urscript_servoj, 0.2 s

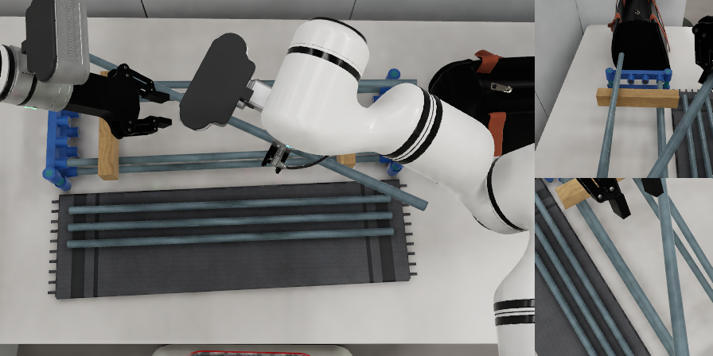R joints 86 92 -110 -75 -109 -108 185, 372 -40 279, 17 3 -99, 88 -46 13, 12. L joints -49 -81 84 65 90 95 -118, 412 121 291, 10 -66 -74, -99 -12 -3, 27. Camera 145 -4 981, 25 -2 -97, 0 -100 2
servoj([1.5074, 1.6055, -1.9114, -1.3135, -1.9096, -1.8851, 3.2222]) # right
rq_move(205) # right
servoj([-0.8569, -1.4089, 1.4692, 1.1416, 1.5639, 1.6581, -2.0594]) # left
rq_move(143) # left

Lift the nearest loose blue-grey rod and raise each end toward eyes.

servoj([1.4523, 1.6238, -1.8715, -1.3318, -1.9062, -1.8754, 3.3966]) # right
rq_move(255) # right
servoj([-0.8458, -1.4023, 1.4753, 1.2329, 1.5898, 1.6410, -2.3030]) # left
rq_move(141) # left
